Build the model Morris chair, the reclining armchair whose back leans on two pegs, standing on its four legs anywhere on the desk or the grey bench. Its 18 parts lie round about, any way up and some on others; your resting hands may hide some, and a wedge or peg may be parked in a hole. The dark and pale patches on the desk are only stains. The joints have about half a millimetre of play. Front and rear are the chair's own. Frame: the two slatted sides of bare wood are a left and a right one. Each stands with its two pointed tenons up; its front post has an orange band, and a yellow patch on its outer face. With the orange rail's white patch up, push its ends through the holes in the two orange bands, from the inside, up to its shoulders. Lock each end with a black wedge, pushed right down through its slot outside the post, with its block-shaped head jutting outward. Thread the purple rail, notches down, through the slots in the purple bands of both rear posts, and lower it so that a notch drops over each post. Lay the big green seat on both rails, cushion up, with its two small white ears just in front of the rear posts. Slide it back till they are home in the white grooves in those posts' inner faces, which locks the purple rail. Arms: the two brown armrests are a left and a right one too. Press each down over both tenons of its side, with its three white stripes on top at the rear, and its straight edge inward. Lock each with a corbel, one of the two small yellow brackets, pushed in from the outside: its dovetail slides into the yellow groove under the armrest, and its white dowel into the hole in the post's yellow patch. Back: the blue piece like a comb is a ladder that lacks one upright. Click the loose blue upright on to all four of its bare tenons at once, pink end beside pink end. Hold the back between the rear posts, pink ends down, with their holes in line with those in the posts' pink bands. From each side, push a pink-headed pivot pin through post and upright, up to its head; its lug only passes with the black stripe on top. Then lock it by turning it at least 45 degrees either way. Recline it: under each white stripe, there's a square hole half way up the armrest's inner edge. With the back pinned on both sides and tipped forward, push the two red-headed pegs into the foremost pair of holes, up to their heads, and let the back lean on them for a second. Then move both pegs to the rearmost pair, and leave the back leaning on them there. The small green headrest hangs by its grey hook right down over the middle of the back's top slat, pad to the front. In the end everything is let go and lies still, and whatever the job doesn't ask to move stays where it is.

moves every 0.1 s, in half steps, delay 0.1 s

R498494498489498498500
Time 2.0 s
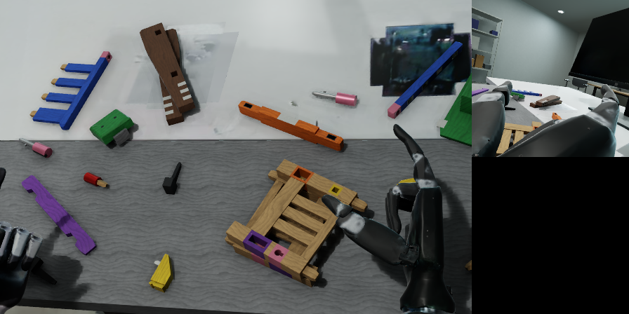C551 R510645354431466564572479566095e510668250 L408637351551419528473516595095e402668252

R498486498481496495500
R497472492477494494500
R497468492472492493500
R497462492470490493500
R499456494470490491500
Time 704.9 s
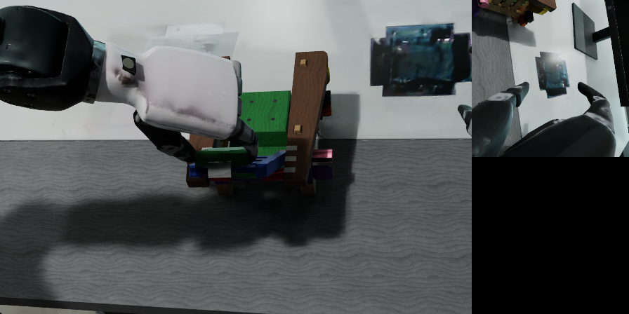C551 R540633371464555576526428564054e584596287 L473630352501600506599500487053e384582350

L503510506
L501512506
L501512508
L502512510
L500510510
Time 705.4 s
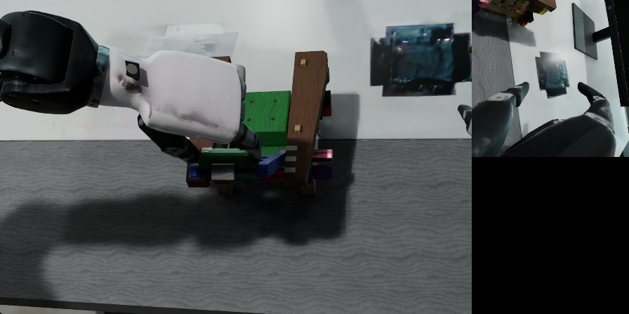C551 R540633371464555576526428564055e584596287 L474632352502600508599499484053e385583350

L500500500500500500490
L500500500
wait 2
L499500504503496504490
L497500507505492505490
L497506509505494503490
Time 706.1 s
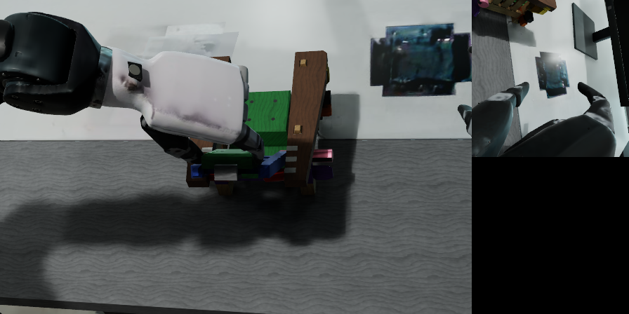C551 R540633371464555576526428564055e584596287 L474632352502600508599500485053e385583350

L500508510
L498510513
L498512514
L497514517
L500500500500500500490
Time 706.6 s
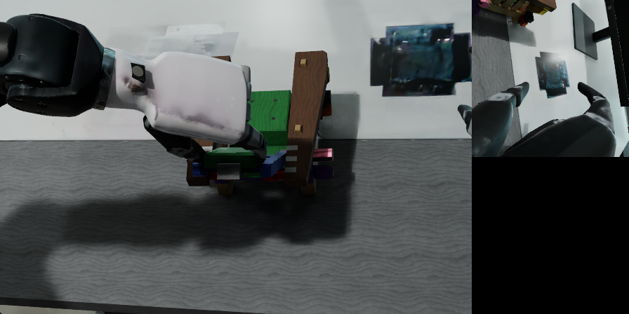C551 R540633371464555576526428564055e584596287 L475632353502600509599499485053e386583350

L500500500
hold
hold
L499500504500500500516
L497496507500500500516
L497494509500498500512
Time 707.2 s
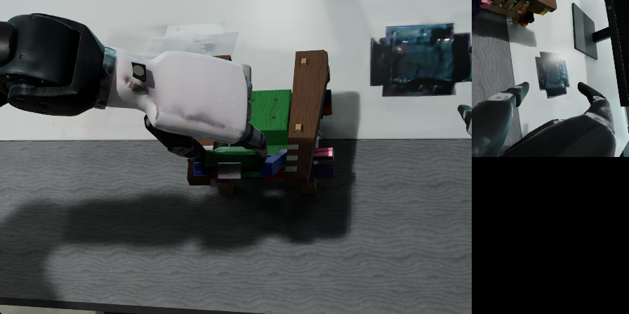C551 R540633371464555576526428564055e584596287 L475632353502600509599499485055e386583350

L499492506500498500505
L499486504
L498480502
L498472502
L500464502
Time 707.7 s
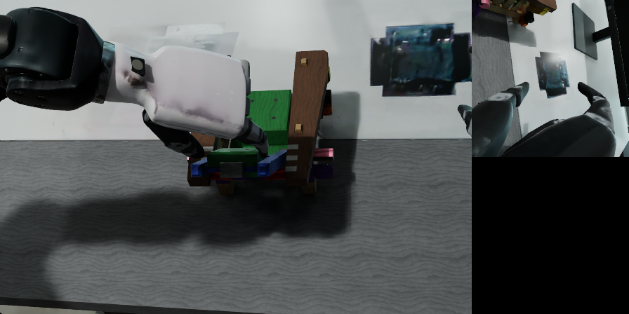C551 R540633371464555576526428564055e584596287 L475631354501600509599500485059e386582350

L500472502
L500484502
L500494500
L500496500
L500496500
hold
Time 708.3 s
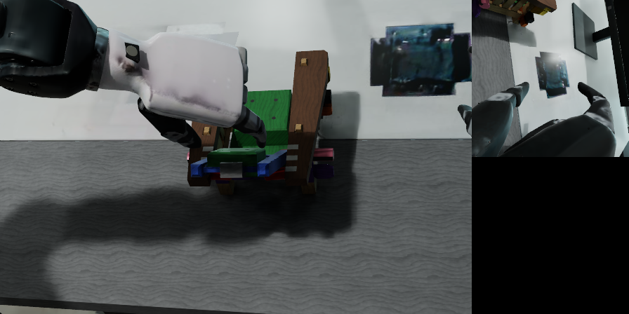C551 R540633371464555576526428564055e584596287 L475627354502600509599500485059e386580350

hold
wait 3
L491482506499498496500
L481466509499494494500
L469478522498484486500
L464500526497478480500
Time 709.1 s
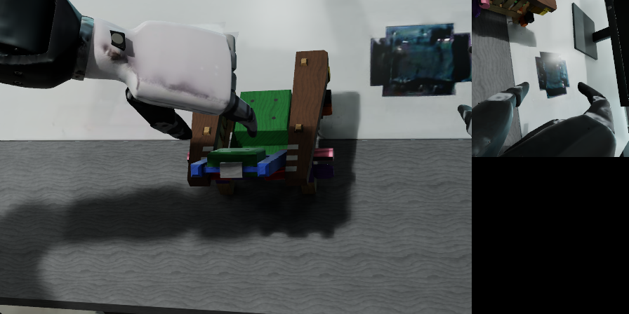C551 R540633371464555576526428564055e584596287 L473623355505600509599496488059e382579349

L454518528494472477500
L449528525494472477500
L447528523494472477500
L449528525492472477500
L449528525492472477500
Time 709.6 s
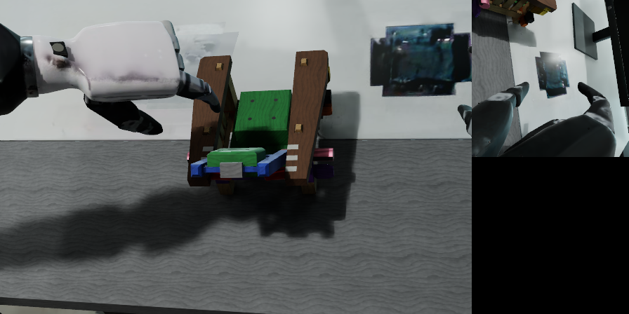C551 R540633371464555576526428564055e584596287 L463624362523597508597476511059e367587343

L449528525492472479500
L449528525494472479500
L449526525494472477500e452564455
L449528523492472477500e455566453
L449532521490472475500
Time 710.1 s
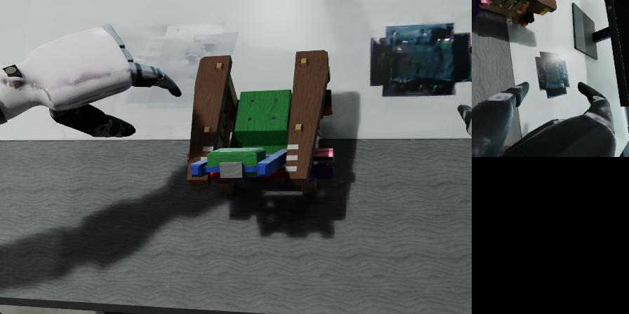C551 R540633371464555576526428564055e584596287 L453628369540591512585458533059e355597334

L449532523492472477500
L448532525492470479500
L449532523492470479500
L451530521492472477500e477560451
L451532521492472477500e481566450
